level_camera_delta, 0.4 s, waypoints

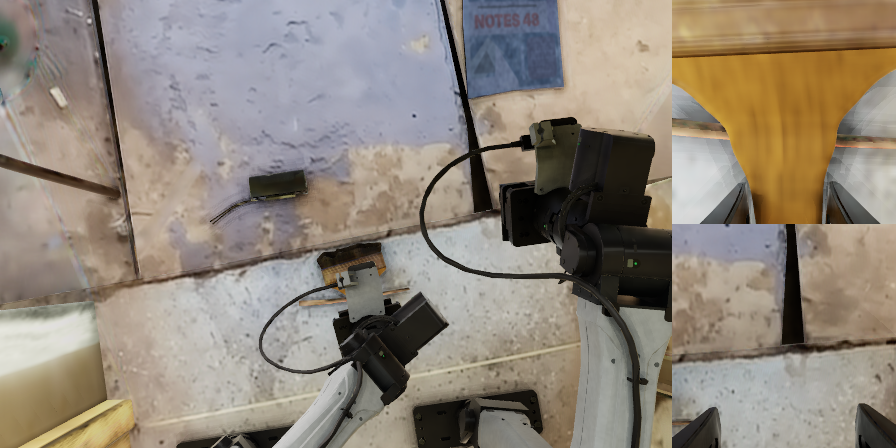R 232 707 110, -5 93 37, 99 0 14, 59. L 42 934 -44, -4 96 29, 97 -3 25, 34. Camera 963, -1 99 10, 100 1 0

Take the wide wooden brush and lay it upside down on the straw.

R500500500500500500501 L487508496500497505466
